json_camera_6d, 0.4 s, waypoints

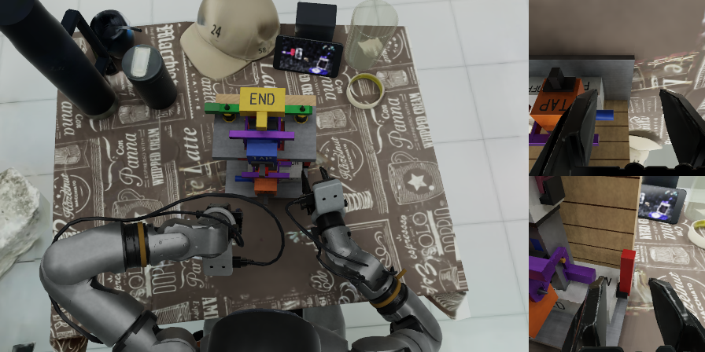R 96 -4 806, -20 -79 58, 97 -22 4, 32. L -74 71 771, 4 -11 99, -100 -2 4, 44. Camera 873, -2 -27 -96
{"right": {"position": [0.096, -0.004, 0.806], "rotation": [-0.100, -0.570, -0.816, 0.974, -0.225, 0.037], "gripper": 0.032}, "left": {"position": [-0.074, 0.071, 0.771], "rotation": [-0.018, 0.993, 0.114, -0.999, -0.023, 0.041], "gripper": 0.044}}

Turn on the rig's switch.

{"right": {"position": [0.097, 0.017, 0.792], "rotation": [-0.106, -0.574, -0.812, 0.970, -0.241, 0.043], "gripper": 0.045}, "left": {"position": [-0.074, 0.071, 0.771], "rotation": [-0.018, 0.993, 0.114, -0.999, -0.023, 0.040], "gripper": 0.045}}
